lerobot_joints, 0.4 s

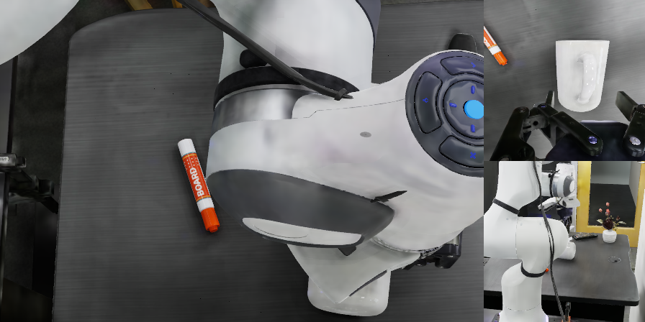R joints 5 23 -11 -116 6 139 92, 598 -64 112, 1 3 -100, 97 -24 0, 88. Camera 468 -200 760, 3 35 -94, 100 -7 1
{"j1.pos": 4.6, "j2.pos": 22.7, "j3.pos": -11.4, "j4.pos": -116.4, "j5.pos": 6.5, "j6.pos": 139.1, "j7.pos": 91.9, "grip.pos": 100}

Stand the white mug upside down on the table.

{"j1.pos": -12.5, "j2.pos": 24.8, "j3.pos": -1.3, "j4.pos": -116.5, "j5.pos": 32.9, "j6.pos": 137.1, "j7.pos": 63.5, "grip.pos": 100}
